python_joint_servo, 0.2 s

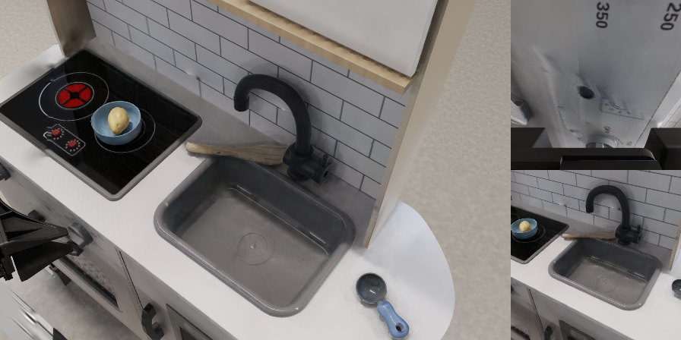R joints 74 160 87 -57 80 35, 234 230 3, 92 -37 -13, 16 5 99, 35. Camera 101 -221 677, 48 37 -80, 62 -79 0
arm.servo_j([1.296, 2.799, 1.510, -0.992, 1.404, 0.606])
arm.gripper.move(0.035)

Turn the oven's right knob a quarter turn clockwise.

arm.servo_j([1.291, 2.793, 1.492, -1.005, 1.408, 0.596])
